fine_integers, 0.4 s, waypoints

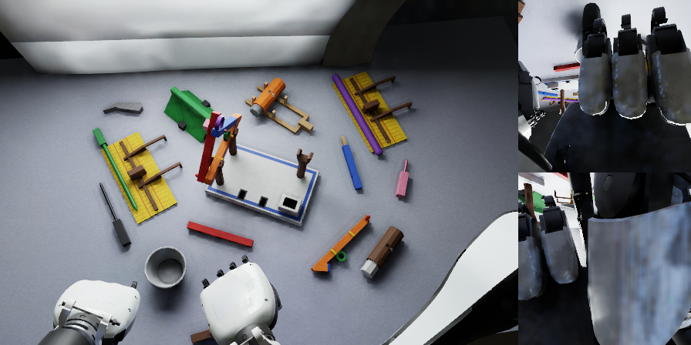R 218 67 55, -5 22 -97, -97 -24 0, 34, tips 23 102 80, 26 46 88, 23 74 8, 40 72 -2, 58 70 -13. L 174 236 87, -40 -37 -84, 89 7 -45, 98, tips 30 -136 69, 32 -13 82, 15 -76 6, 30 -74 -6, 46 -72 -18. Camera 166 40 744, 40 -2 -92, -6 -100 0
21823,6713,5509,-23528,18368,2706,3364,2283,10231,8027,2612,4614,8784,2314,7435,798,4049,7198,-235,5772,6964,-1300,17401,23638,8718,-19102,-22472,8607,9799,3001,-13602,6921,3243,-1281,8161,1492,-7586,572,3008,-7422,-559,4550,-7242,-1792

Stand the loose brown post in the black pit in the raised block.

21867,7165,1391,-23751,18234,2759,3098,2281,10249,8030,2609,4594,8791,2314,7435,798,4049,7198,-235,5772,6964,-1300,17408,23652,8724,-19109,-22472,8594,9800,3002,-13603,6920,3242,-1281,8161,1492,-7586,571,3008,-7422,-560,4550,-7242,-1792
